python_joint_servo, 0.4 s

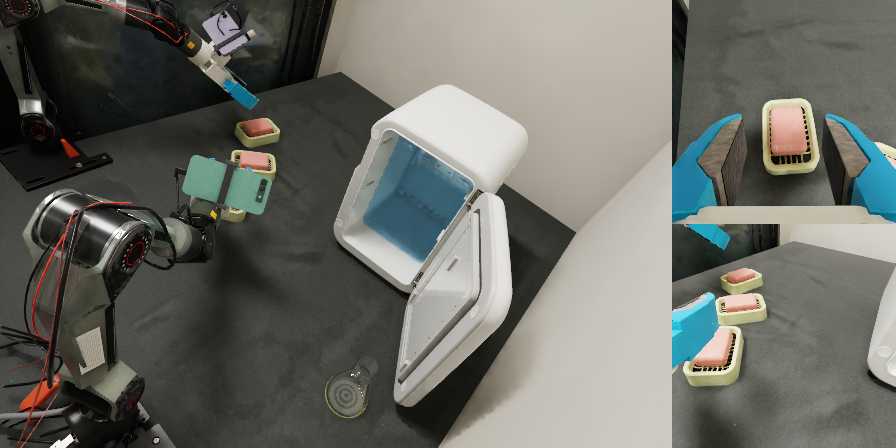R joints 23 91 -33 -25 -46 154, 327 16 155, 55 78 -31, 82 -57 0, 65. L joints 61 87 -73 19 35 111, 494 321 148, 74 5 -67, 7 -100 -1, 66. Camera 14 -653 786, 52 50 -69, 83 -50 27
right.servo_j([0.394, 1.586, -0.574, -0.437, -0.805, 2.685])
right.gripper.move(0.065)
left.servo_j([1.057, 1.515, -1.268, 0.328, 0.610, 1.943])
left.gripper.move(0.066)

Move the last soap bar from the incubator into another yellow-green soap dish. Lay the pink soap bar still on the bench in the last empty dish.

right.servo_j([0.390, 1.586, -0.574, -0.443, -0.786, 2.688])
right.gripper.move(0.066)
left.servo_j([1.052, 1.516, -1.281, 0.317, 0.626, 1.950])
